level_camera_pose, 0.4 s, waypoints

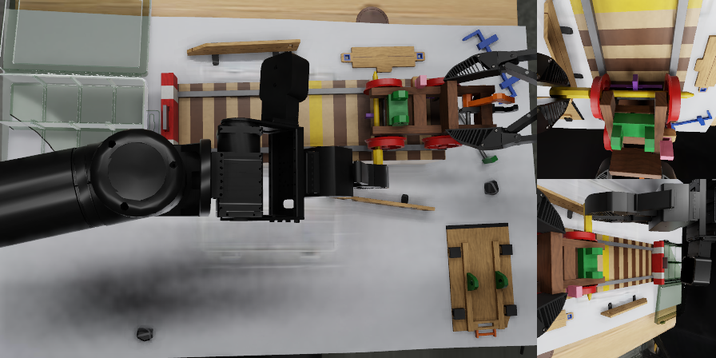R 279 552 128, -79 61 -1, -1 0 100, 60. L 196 598 42, 78 63 1, 63 -78 0, 12. Camera 699, 9 99 7, 100 -9 0
R570638282421561499499500600060 L549649260578563501563422500012

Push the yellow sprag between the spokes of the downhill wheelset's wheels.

R570638282421561499499500600020 L549650261578563501563422499027
